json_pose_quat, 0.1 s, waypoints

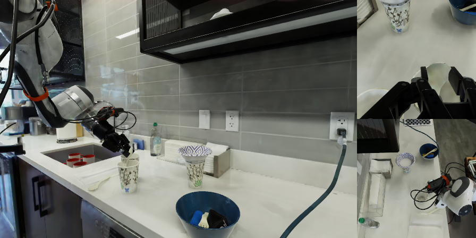R 488 184 161, 41 -67 -62, -86 -51 -1, 36. Camera 113 -433 359, 74 67 -9, 67 -74 -1
{"arm": {"position": [0.488, 0.184, 0.161], "rotation": [0.214, 0.781, -0.445, 0.382], "gripper": 0.036}}

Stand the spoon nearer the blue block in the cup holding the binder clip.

{"arm": {"position": [0.489, 0.184, 0.160], "rotation": [0.215, 0.783, -0.444, 0.380], "gripper": 0.048}}
